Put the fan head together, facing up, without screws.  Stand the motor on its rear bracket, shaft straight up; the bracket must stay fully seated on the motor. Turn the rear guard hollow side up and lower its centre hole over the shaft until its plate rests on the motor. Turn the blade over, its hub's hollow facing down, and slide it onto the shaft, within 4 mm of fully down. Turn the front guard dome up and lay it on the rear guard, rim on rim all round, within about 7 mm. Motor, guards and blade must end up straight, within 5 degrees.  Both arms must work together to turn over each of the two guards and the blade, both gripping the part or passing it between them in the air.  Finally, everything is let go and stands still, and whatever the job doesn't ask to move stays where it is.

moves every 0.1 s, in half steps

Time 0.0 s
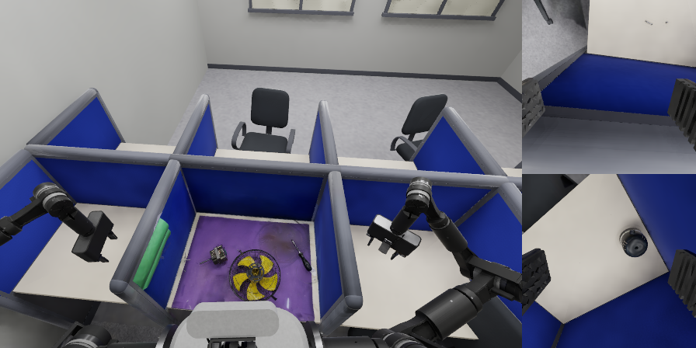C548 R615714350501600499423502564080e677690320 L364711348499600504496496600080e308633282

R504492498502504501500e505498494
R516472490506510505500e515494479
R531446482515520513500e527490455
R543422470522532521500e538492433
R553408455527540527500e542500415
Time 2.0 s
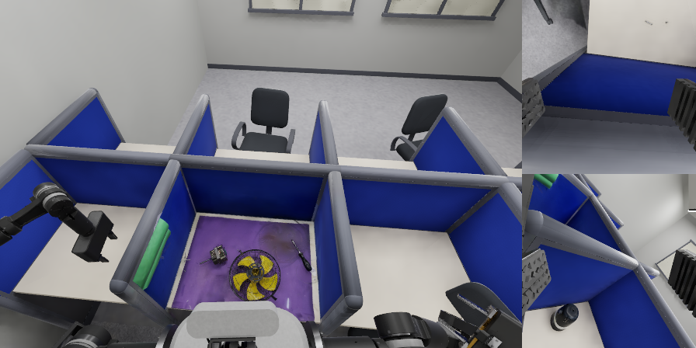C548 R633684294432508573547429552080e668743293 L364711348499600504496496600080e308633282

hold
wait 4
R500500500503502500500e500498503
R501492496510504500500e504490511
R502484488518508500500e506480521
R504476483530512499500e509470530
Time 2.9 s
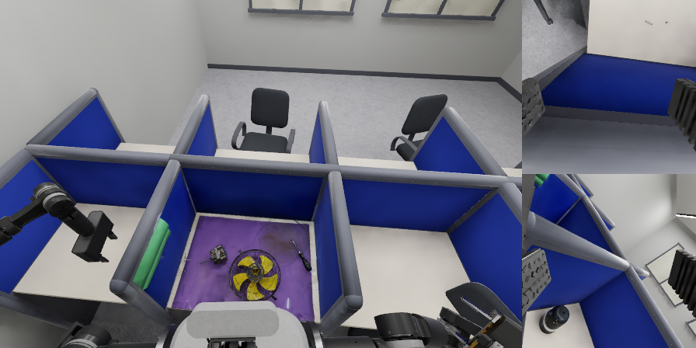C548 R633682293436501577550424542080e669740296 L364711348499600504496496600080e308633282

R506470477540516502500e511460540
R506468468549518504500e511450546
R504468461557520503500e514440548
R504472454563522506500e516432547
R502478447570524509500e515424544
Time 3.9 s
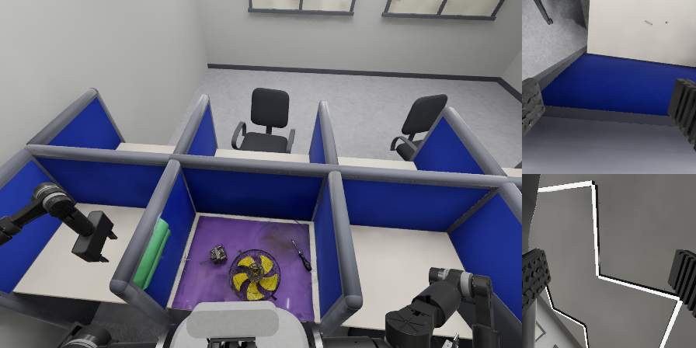C548 R633677268475408531557460429080e676702315 L364711348499600504496496600080e308633282

R484540469596518522500e514410499
R483544483597516521500e512412492
R483544496597514521500e511416486
R481542507597510521500e511422481
R479538522597508521500e509428476
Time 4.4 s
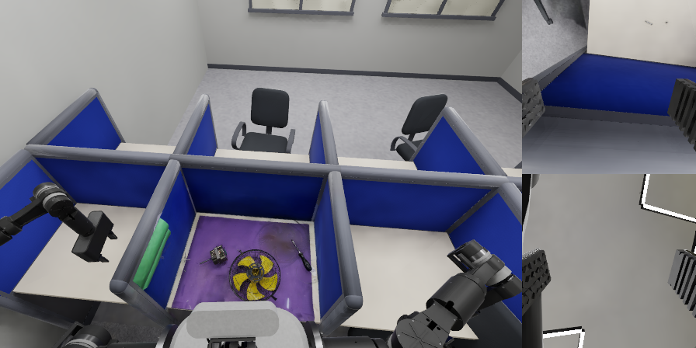C548 R628688267493414449548542423080e679681312 L364711348499600504496496600080e308633282

R479530532594508521500e507436472
R479520537590506520500e507442470
R481510542585504516500e507448470
R481500542581504515500e504452470
R482492540574502514500e504458470
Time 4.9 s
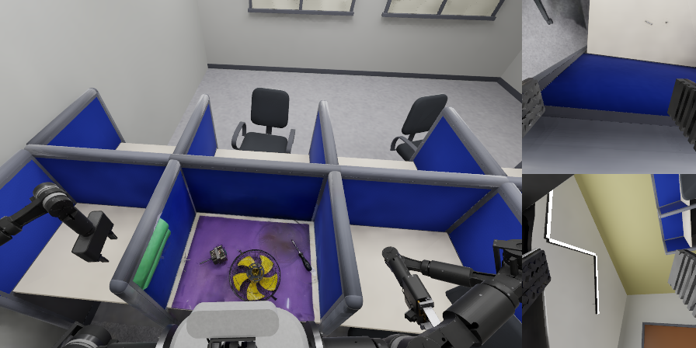C548 R622691277500475403534591477080e681667304 L364711348499600504496496600080e308633282

R485486537565502512500e505466473
R487482531558502512500e503470474
R491482524549500510500e504476477
R493482518539500506500e503482481
R494486513527500505500e502486486
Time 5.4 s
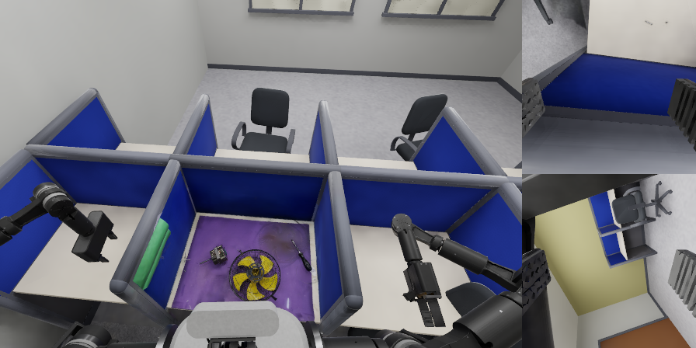C548 R620687284499520402526595519080e681660299 L364711348499600504496496600080e308633282

R496492507516500503500e500492490
R500496503507500501500e502498494
hold
hold
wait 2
R490506512506504499500e496496507
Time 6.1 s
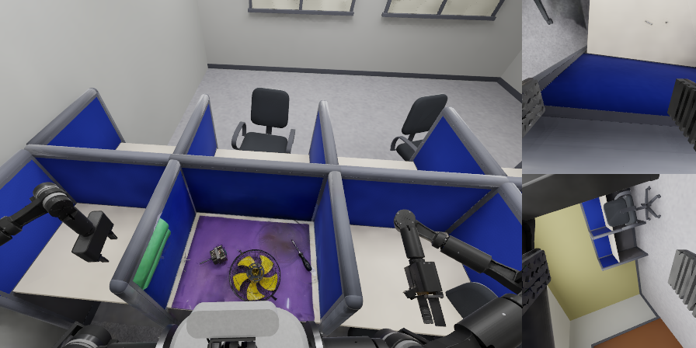C548 R619687285498526403525594525080e680659300 L364711348499600504496496600080e308633282

R462518549518510497500e483484533
R425532599535516495500e462468567
R390538648554520495500e441454594
R357530691565522500500e418442608
R326512722573522506500e395434613
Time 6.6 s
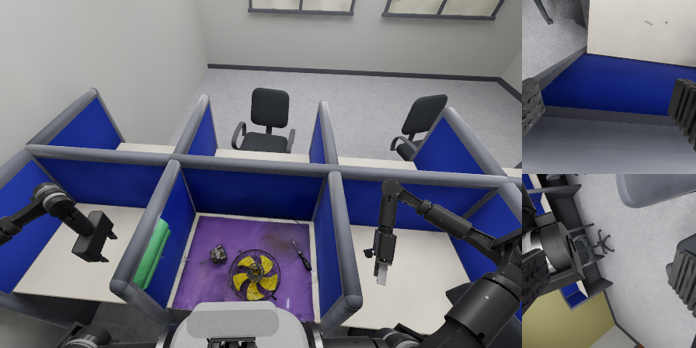C548 R591696323481566427535574558080e666649318 L364711348499600504496496600080e308633282

R300486737576522511500e377430608
R283454736576518519500e363432597
R277428715572514523500e357438581
R285410680563510524500e362448562
R314408637550506521500e376458546
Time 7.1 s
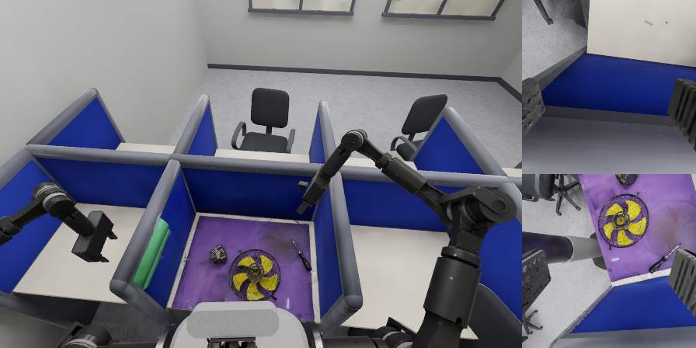C548 R535680381457589487538531587080e634634339 L364711348499600504496496600080e308633282

R355422590537504518500e405470527
R412452547521502512500e443482515
R464484512507498504500e476494506
R493498502
hold
